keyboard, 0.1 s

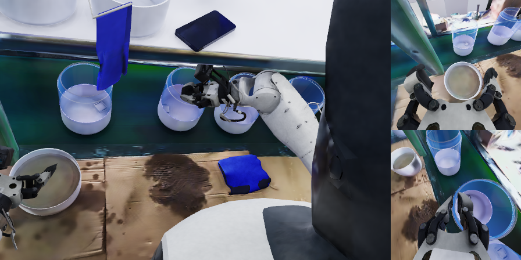R 146 677 601, -84 51 18, 21 0 98, 10. L -207 657 325, 8 27 96, 100 2 -9, 120. Camera 879, 21 80 57, 97 -26 0

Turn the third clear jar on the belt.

R> f1 x10
